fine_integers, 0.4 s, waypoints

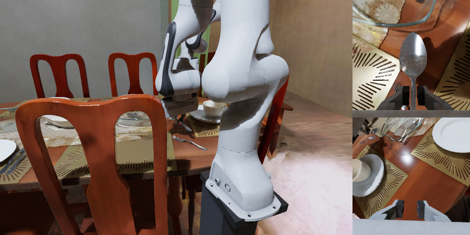R 436 -266 160, -9 33 -94, 90 -38 -22, 22. L 288 223 71, 0 0 -100, -54 -84 0, 12. Camera -32 1017 465, 36 -84 -40, -92 -39 0
43619,-26632,16039,-23634,-15142,-1516,2184,28805,22323,7097,30124,-8878,65,1190

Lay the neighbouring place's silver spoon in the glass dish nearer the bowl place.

43614,-26638,16048,-23626,-15145,-1503,2328,31963,22013,16658,30861,-5817,-7,0
